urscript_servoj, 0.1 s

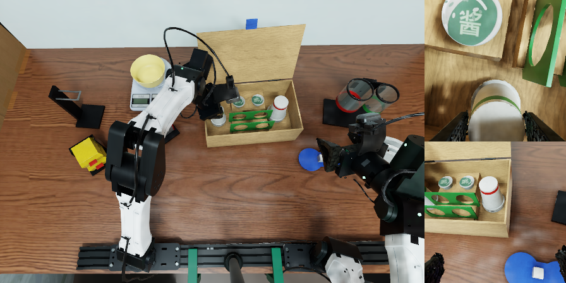R joints -15 48 44 -36 -27 -13, 276 -246 239, 79 25 -56, 23 -97 -11, 77. L joints -20 127 103 -51 21 55, 440 36 76, 11 -41 -91, -97 -25 0, 39. Camera 64 34 799, 35 3 -94, 1 -100 -3
servoj([-0.2532, 0.8345, 0.7749, -0.6198, -0.4799, -0.2298]) # right
rq_move(35) # right
servoj([-0.3469, 2.2168, 1.7937, -0.8957, 0.3634, 0.9549]) # left
rq_move(145) # left

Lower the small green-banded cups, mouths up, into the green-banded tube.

servoj([-0.0989, 0.8967, 0.7021, -0.4122, -0.6438, 0.3201]) # right
rq_move(32) # right
servoj([-0.3435, 2.2298, 1.9163, -1.0033, 0.3609, 0.9548]) # left
rq_move(161) # left
